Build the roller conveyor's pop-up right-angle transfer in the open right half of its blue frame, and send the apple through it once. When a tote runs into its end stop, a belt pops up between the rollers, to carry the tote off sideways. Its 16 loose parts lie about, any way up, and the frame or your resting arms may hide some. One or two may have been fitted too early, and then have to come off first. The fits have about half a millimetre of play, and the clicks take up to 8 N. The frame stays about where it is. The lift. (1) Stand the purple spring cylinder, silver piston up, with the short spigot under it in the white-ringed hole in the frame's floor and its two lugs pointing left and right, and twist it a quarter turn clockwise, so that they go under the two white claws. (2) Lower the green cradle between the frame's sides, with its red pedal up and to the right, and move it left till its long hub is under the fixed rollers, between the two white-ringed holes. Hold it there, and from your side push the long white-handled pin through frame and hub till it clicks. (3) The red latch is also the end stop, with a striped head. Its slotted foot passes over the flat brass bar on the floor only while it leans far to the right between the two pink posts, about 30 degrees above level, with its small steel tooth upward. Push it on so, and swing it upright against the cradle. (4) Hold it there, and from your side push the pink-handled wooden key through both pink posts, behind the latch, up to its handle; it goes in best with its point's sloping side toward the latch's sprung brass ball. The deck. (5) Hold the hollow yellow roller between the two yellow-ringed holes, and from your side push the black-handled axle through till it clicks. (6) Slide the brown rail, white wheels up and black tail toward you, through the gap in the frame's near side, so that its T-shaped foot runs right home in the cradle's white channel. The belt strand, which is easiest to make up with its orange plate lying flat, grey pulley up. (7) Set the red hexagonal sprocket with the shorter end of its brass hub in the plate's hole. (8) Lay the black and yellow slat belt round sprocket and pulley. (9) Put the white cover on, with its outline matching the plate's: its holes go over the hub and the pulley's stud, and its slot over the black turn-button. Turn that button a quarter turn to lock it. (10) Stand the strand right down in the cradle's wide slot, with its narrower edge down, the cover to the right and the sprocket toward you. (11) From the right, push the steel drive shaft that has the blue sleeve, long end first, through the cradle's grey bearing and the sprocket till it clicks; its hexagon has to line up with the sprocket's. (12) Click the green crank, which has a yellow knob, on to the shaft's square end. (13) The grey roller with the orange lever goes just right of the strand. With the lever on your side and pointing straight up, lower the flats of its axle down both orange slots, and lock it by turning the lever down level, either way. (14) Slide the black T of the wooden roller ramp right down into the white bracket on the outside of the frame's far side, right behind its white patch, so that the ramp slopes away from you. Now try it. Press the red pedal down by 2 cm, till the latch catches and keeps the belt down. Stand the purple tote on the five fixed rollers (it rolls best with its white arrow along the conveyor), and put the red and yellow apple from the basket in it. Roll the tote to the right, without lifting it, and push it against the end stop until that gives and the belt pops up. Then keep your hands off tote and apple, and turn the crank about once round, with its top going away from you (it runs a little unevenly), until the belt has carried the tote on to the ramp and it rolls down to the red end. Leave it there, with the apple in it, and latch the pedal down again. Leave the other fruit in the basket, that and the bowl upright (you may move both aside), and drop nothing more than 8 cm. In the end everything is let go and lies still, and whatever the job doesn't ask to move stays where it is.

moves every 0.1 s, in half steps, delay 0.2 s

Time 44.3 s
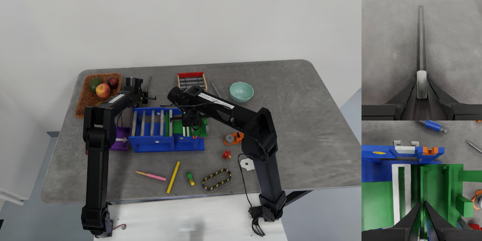C556 R511690372507597525599491505005 L450713433511575566599499485014

R492502501
R490504500
R490504500
R490504500
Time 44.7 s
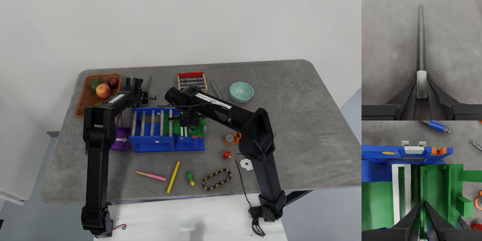C556 R509690372507597525599491505005 L450713433511575566599499485014

R490502500
R490502500
R492502501
R492504501
